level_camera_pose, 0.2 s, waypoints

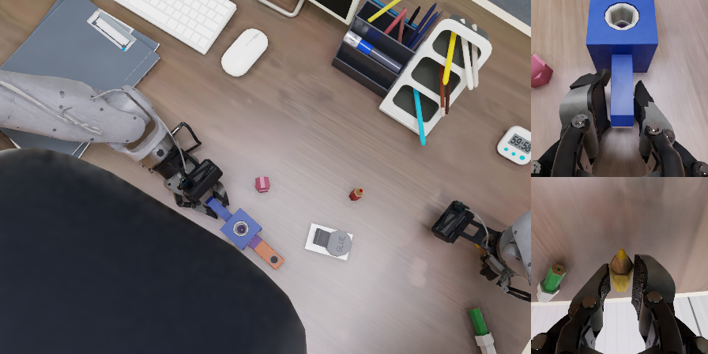R 414 909 11, 12 99 -6, 64 -3 77, 20. L -92 942 107, 66 47 -59, -67 0 -74, 19. Camera 967, 0 98 18, 100 0 0
R603727253512599494564497577020 L477735277566547441433500426019

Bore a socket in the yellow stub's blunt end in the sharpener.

R598726253499600505567497574000 L477735277566547441433500426000
